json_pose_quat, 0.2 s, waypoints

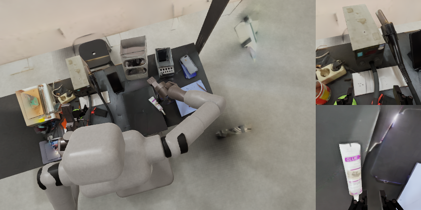R 304 -282 94, 0 1 -100, 38 -92 -1, 21. L 362 238 223, 81 -11 -58, -14 -99 -1, 70. Camera 1 -172 1449, 20 -5 -98, -25 -97 0
{"right": {"position": [0.304, -0.282, 0.094], "rotation": [0.005, -0.981, -0.195, -0.001], "gripper": 0.021}, "left": {"position": [0.362, 0.238, 0.223], "rotation": [0.027, 0.887, -0.067, 0.456], "gripper": 0.070}}

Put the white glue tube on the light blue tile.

{"right": {"position": [0.304, -0.276, 0.092], "rotation": [-0.001, -0.980, -0.200, -0.001], "gripper": 0.060}}
